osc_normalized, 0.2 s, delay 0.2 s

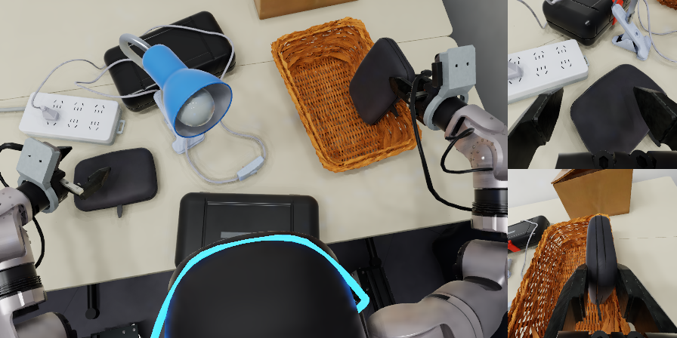R 390 -280 141, 86 27 -44, 20 -96 -21, 27. L 337 273 71, 68 -48 -55, -56 -83 2, 81. Camera 72 10 689, 33 -4 -94, -12 -99 0

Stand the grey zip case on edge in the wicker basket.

[0.002, 0.003, -0.002, -0.003, 0.002, -0.004, -0.63, 0.001, -0.002, 0.000, 0.000, 0.003, -0.003, -0.99]
